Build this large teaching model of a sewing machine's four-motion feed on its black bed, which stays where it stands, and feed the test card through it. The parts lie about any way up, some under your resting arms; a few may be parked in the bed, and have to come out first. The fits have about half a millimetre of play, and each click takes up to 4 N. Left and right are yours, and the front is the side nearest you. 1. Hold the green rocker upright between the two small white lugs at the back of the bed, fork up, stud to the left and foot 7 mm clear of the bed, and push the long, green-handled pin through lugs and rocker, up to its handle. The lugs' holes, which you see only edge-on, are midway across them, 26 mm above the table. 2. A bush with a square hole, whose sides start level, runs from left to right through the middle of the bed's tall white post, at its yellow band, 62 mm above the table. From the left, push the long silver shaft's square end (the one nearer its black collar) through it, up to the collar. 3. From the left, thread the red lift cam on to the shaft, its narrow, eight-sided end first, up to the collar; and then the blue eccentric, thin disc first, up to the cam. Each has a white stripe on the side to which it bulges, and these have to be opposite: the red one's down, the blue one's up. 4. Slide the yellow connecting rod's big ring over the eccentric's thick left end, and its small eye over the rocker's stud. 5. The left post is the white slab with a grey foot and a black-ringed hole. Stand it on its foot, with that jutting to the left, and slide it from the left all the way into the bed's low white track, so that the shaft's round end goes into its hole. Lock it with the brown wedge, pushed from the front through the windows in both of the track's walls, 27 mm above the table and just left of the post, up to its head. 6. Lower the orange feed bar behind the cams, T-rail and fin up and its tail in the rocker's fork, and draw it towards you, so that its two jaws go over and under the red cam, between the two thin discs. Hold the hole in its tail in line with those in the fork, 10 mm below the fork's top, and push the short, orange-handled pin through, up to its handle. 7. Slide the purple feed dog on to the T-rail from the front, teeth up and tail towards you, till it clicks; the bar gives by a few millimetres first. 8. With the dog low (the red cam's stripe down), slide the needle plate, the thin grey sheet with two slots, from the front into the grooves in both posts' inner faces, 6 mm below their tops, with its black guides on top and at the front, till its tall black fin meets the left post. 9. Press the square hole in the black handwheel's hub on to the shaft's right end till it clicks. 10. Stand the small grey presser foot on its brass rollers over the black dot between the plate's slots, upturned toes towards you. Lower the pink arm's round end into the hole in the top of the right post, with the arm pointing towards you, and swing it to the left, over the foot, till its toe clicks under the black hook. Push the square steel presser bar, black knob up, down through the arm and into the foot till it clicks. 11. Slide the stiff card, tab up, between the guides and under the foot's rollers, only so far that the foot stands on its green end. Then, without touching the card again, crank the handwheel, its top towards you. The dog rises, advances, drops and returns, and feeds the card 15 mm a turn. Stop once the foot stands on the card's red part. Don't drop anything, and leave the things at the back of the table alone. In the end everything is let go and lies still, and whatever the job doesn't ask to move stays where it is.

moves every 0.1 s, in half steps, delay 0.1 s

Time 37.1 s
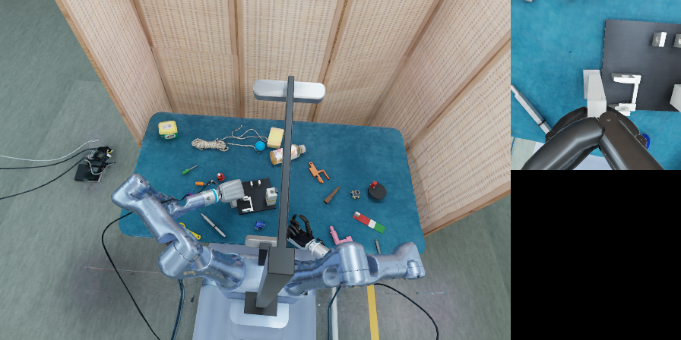C562 R546789351516474595448579531022e618728289 L478795379502600501596498527017e411699341

L501484596500462498490
L506488604498458498490
L508488612498454496490
L508492610498454496490
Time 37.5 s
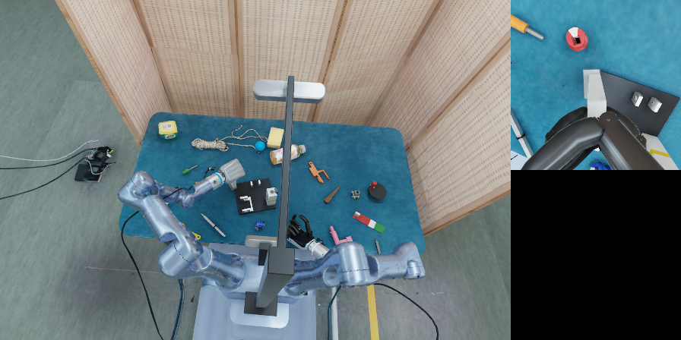C562 R546789351516474595448579531023e618728289 L477792400501600502584498554017e415700344

L510496606498456496490
L511500593500462496490
L510504581500466496490
L508518554498476498490
